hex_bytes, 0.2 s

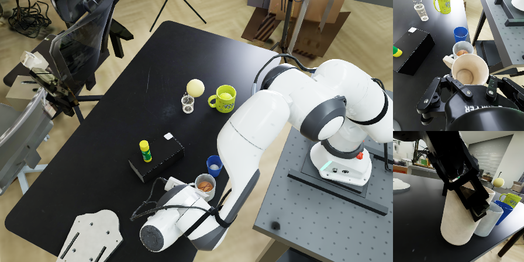R -3 1057 397, 31 77 56, 88 -1 -48, 81. Camera 1156, 0 83 55, 100 0 0

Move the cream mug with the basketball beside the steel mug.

7E17FF8248008008008A2
